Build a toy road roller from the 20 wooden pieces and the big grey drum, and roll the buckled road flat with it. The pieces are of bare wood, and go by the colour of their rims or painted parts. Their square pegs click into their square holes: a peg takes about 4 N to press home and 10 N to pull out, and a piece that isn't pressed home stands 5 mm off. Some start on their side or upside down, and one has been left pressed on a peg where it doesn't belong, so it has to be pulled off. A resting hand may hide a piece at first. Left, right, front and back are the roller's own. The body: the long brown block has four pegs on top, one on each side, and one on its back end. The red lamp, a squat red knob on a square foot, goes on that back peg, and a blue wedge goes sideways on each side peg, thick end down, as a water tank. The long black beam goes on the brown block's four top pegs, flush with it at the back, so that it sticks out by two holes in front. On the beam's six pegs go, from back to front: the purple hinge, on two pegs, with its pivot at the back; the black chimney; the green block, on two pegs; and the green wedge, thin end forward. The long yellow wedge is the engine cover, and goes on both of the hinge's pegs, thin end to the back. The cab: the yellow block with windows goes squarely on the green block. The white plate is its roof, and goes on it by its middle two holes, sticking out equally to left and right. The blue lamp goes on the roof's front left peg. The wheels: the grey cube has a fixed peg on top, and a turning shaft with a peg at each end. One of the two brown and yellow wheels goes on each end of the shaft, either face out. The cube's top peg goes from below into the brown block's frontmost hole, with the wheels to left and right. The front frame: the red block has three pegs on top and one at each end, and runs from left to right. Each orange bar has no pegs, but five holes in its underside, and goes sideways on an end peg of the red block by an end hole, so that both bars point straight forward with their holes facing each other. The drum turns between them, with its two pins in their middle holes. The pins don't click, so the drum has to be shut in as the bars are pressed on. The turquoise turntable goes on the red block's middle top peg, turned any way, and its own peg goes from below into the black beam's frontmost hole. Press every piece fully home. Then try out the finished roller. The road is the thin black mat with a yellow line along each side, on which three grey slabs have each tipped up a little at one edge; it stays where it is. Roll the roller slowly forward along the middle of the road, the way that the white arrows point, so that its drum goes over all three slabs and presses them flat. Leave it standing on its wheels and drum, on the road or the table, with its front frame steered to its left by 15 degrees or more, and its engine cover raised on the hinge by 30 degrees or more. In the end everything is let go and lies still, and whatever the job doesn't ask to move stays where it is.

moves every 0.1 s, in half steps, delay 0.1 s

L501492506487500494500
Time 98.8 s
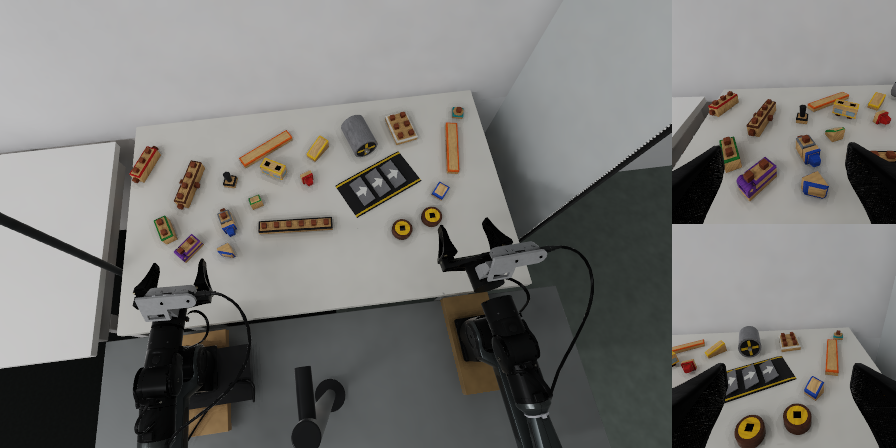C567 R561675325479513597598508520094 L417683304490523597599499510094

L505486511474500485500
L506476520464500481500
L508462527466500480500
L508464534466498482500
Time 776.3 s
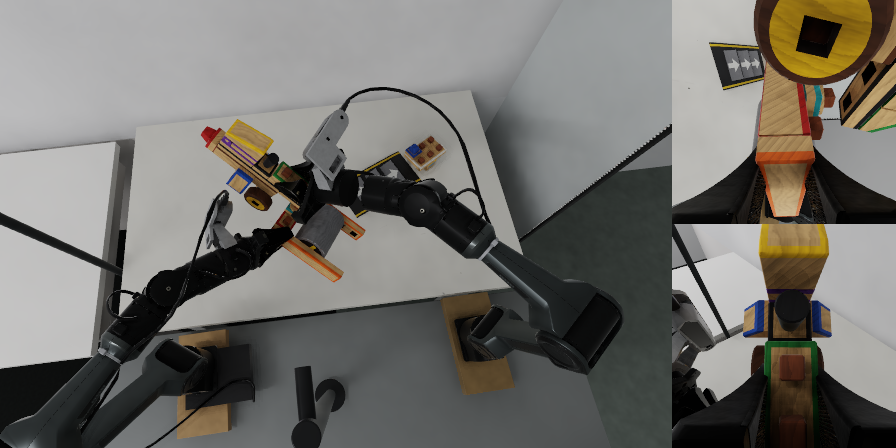C567 R475640331417544534542510590031 L474663313572541556545411508031

hold
L502498501502498501490
L503494502502496501490
L505490503
L507486504
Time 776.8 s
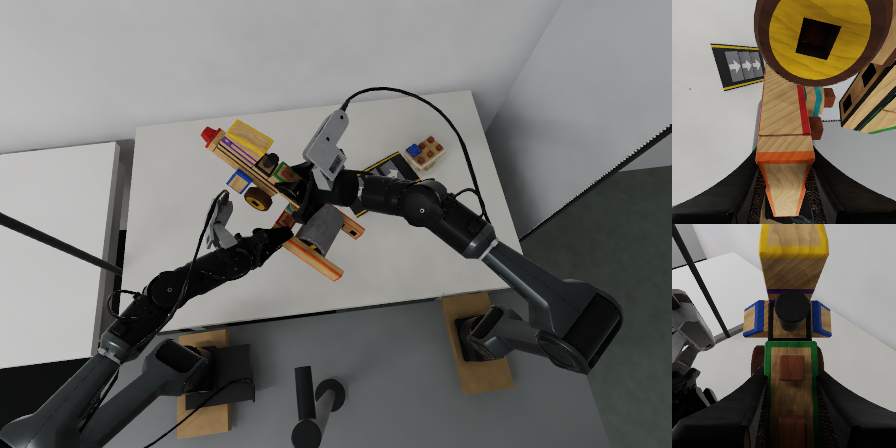C567 R475640331417544534542510590031 L474662313571541557545411509031

L505488503
L502492504
L499498504
L499500504
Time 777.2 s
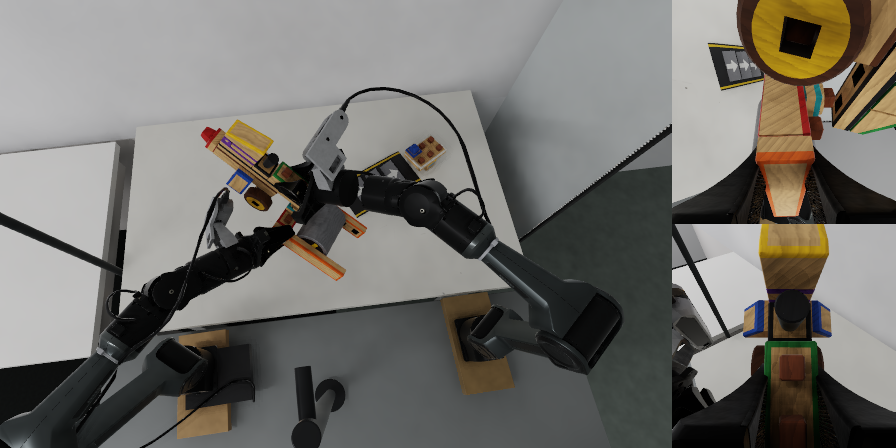C567 R475640331417544534542510590031 L475661313571541557544411509031

L499500504
hold
hold
hold
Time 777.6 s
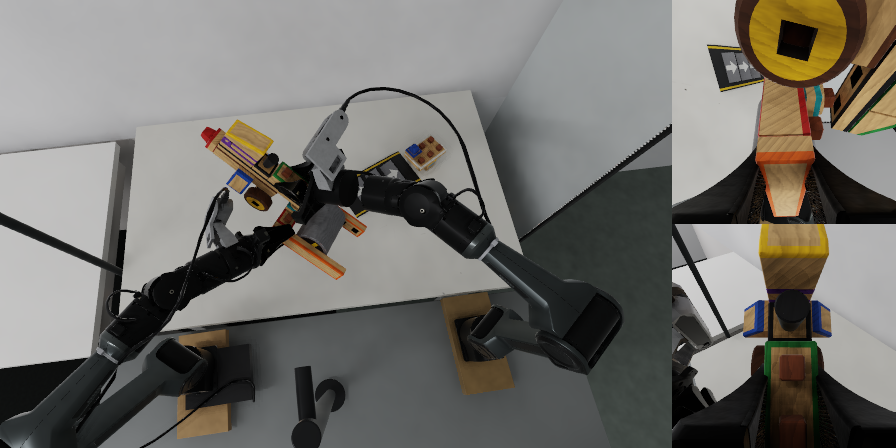C567 R475640331417544534542510590031 L475660314571541557544411509031

hold
hold
hold
L503502499
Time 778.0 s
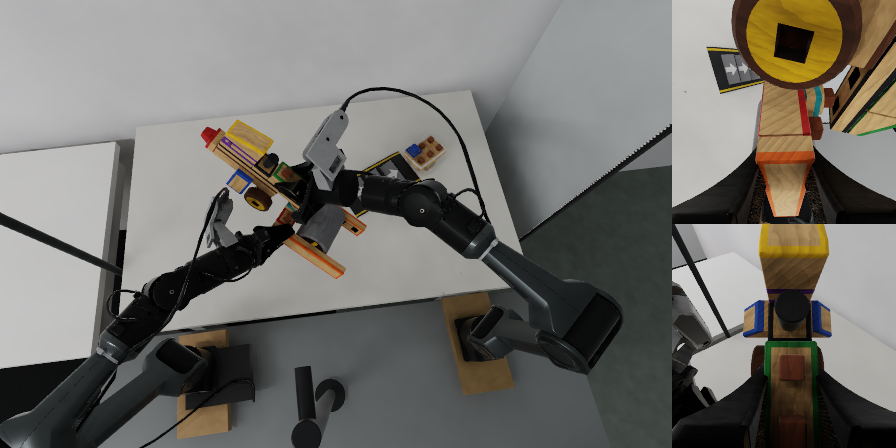C567 R475640331417544534542510590031 L475660314571541558545411508031

L503504499
L503502499
L502500501
L503500499
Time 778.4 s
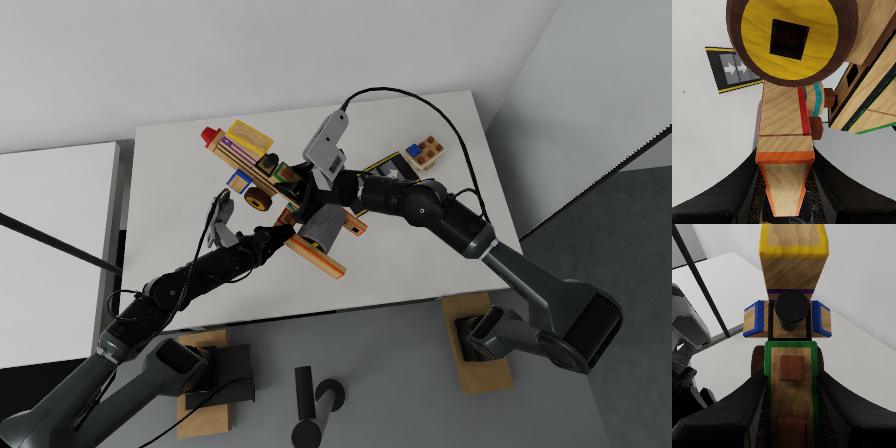C567 R475640331417544534542510590031 L475660313571540558545411507031

L503498502
L503494502
L502492504
L502492504
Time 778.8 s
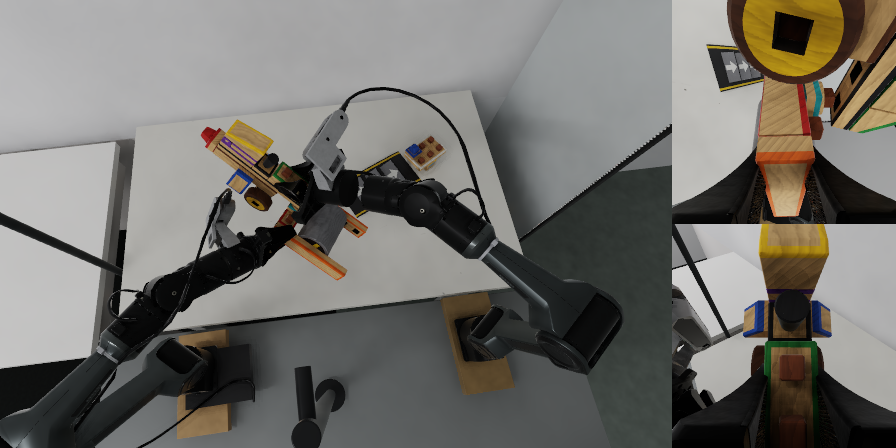C567 R475640331417544534542510590031 L476661313571541557545411508031

L502492504
L503492502
L503492502
L502494504
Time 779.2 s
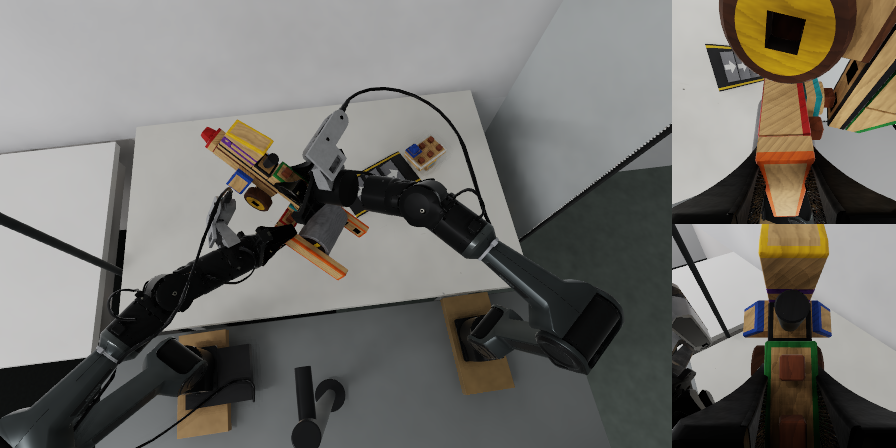C567 R475640331417544534542510590031 L476660313571542557545411508031

L501494503
L502492501
L504492498
L504492493
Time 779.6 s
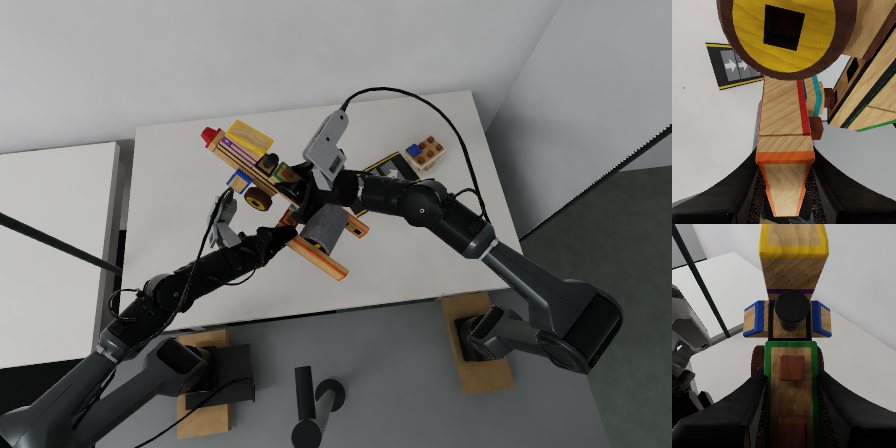C567 R475640331417544534542510590031 L476660313571542557545411509031

L506490492
L505490489
L506490487
L504490491506502499490
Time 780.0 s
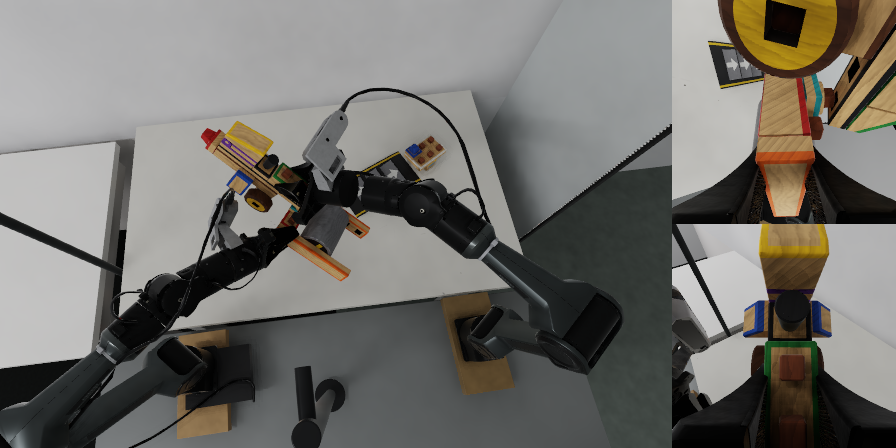C567 R475641330417544533542511590031 L477660312570543558545411511031

R501496503 L503488492507502500490
R501496503 L503488492507504500490
R501496503 L503488492507504500490
R501496503 L503490492509504501490
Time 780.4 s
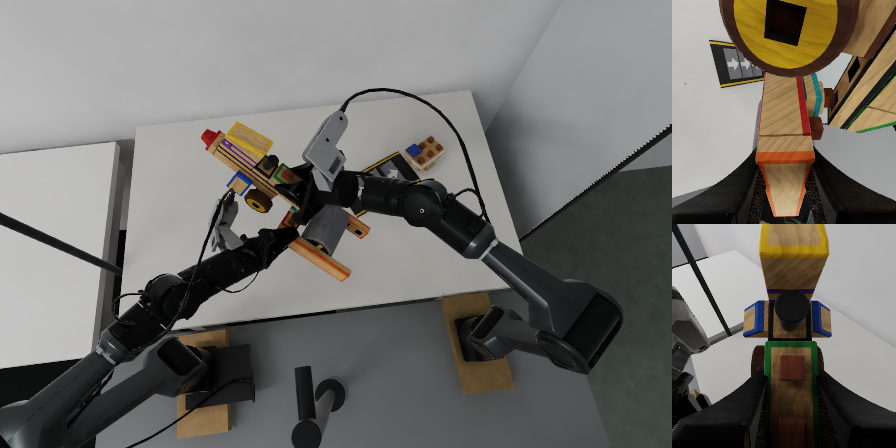C567 R475641330417544533542511590031 L477660312569543558545411512031

R501498503 L502490494507504500490
R499500504 L503492495504502501490
R498502506 L502494497
R500502507 L502494497
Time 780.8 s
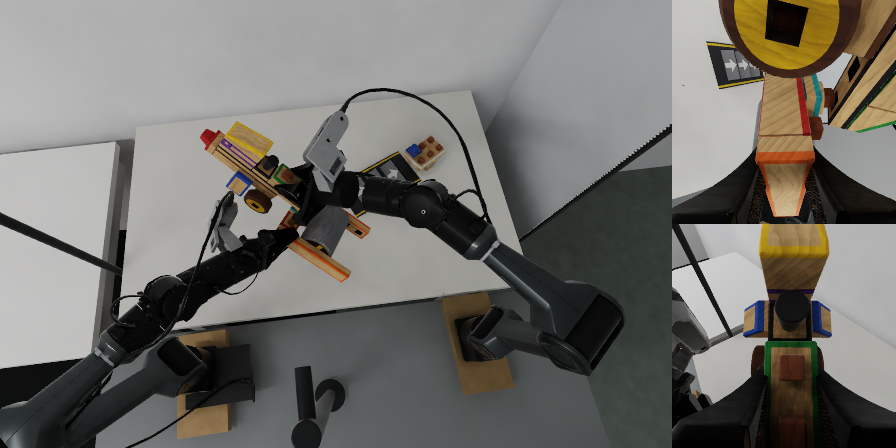C567 R475640330416544533541511590031 L477660312570542558545411510031

R500502507 L502494497
R500502507 L502494497
R499502504 L500496500
R501500503 L499498502500500500490
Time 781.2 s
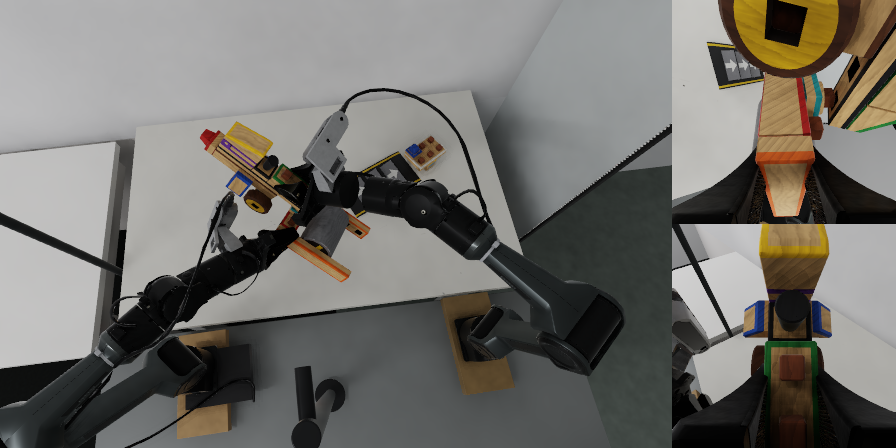C567 R475640329416544533541511590031 L477660312569542559545411510031

R501500498 L496500502
R502500497 L495500504498498499490
L492504504
L491510506
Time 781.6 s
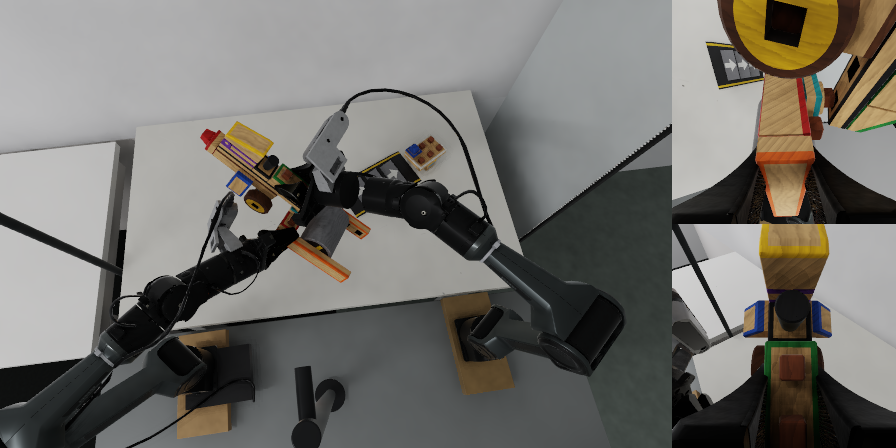C567 R475640329416544533542511590031 L477660312570541558545411509031

L486510507
L482510510500496500490
L479510510
L485506509
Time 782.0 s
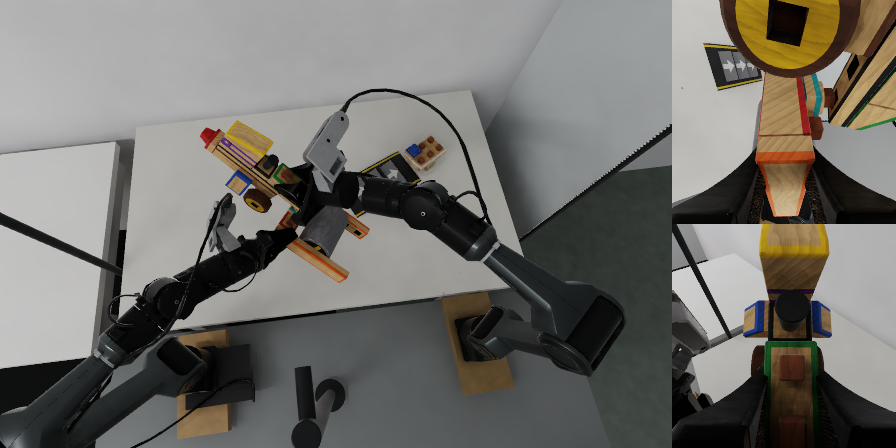C567 R475640330417543534542511590031 L476660312571540558545411507031

R501502496 L493504507494496498490
L494506506492496497490
L493506507492494497490
L493504507492494497490
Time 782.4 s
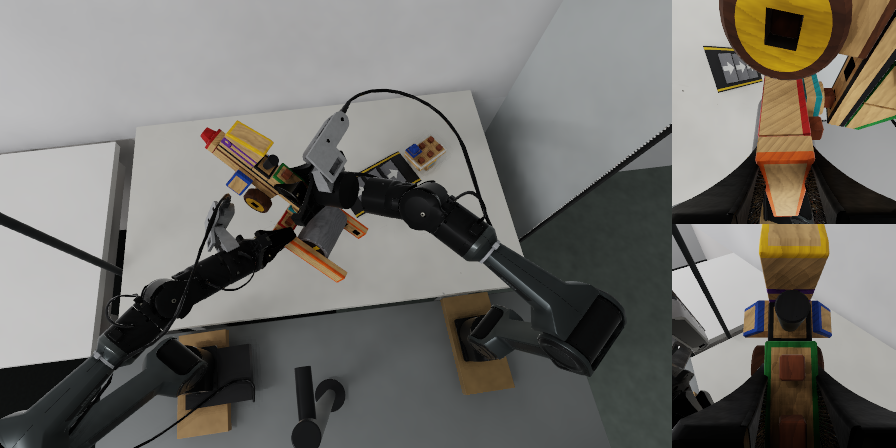C567 R475640330417544534542511590031 L476660312571540558546411505031

L493504507492494497490
L493504507494494498490
L494504508494496498490
L496504507
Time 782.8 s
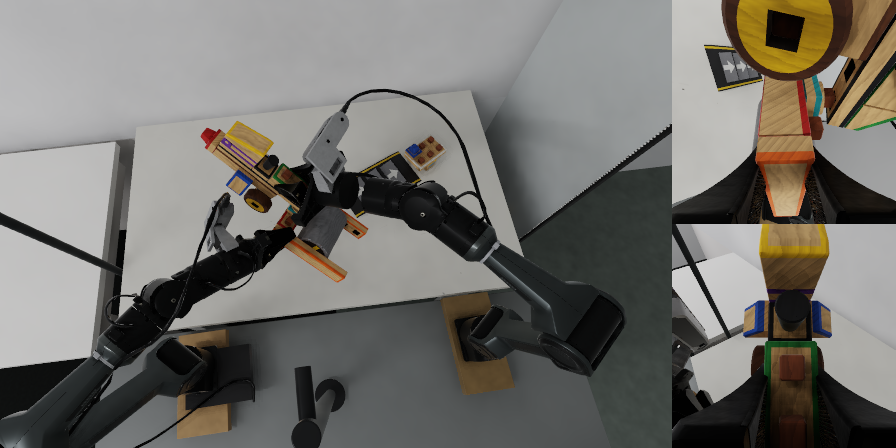C567 R475640330417544534542510590031 L475660312571540558545411507031

L498504503
L501504503
L502504501
L502504501
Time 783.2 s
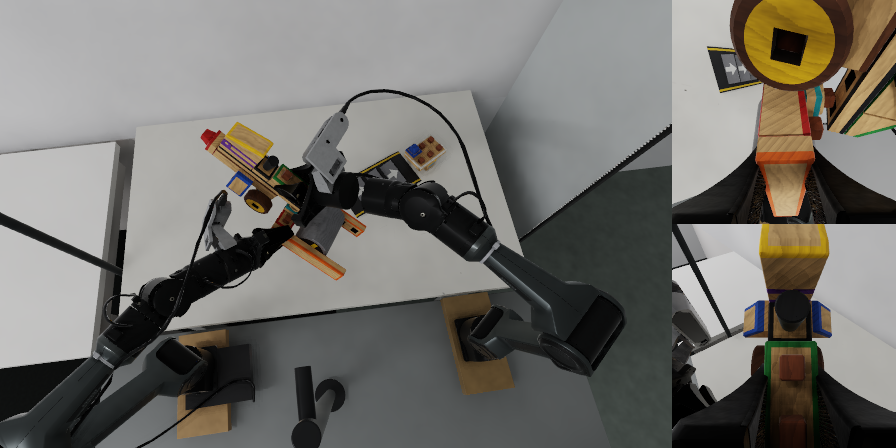C567 R475640329417544534542510590031 L475660313570541559544411509031

L502504501
hold
hold
hold
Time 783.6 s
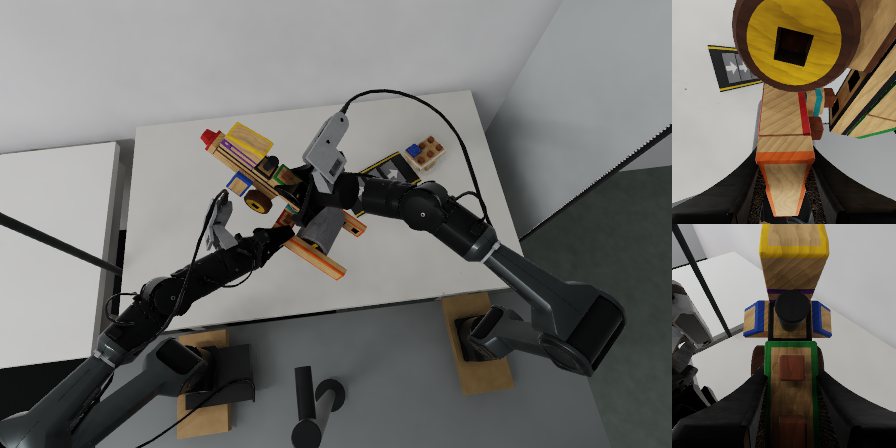C567 R475640329417544534542510590031 L475660313570541558544411509031

hold
L501502498502498501490
L502502497
L502500497
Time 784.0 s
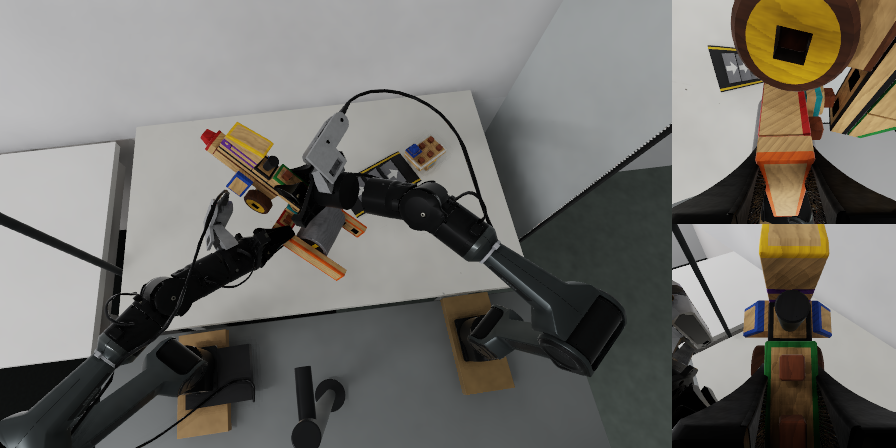C567 R475640329417544534542510590031 L475660312570541558545411509031

L501498498
L500496500
L502492501
L501490503
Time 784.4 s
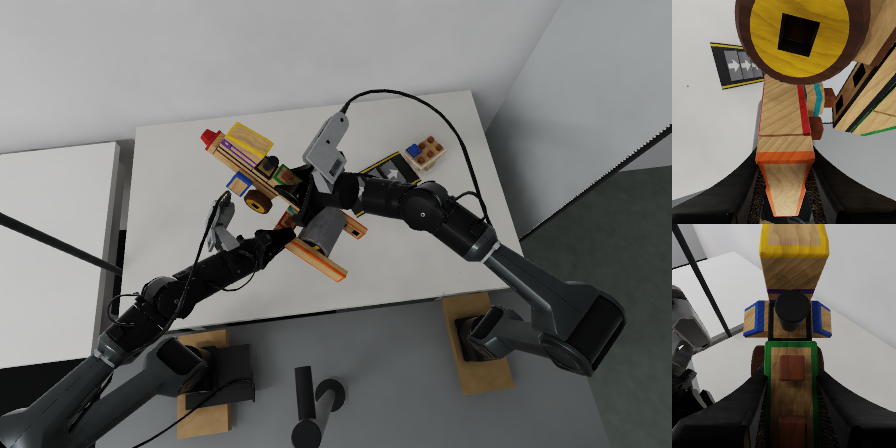C567 R475640329417544534542510590031 L475661312570542558545411510031

L501488503
L502486504506500499490
L502486504506500499490
L503486502
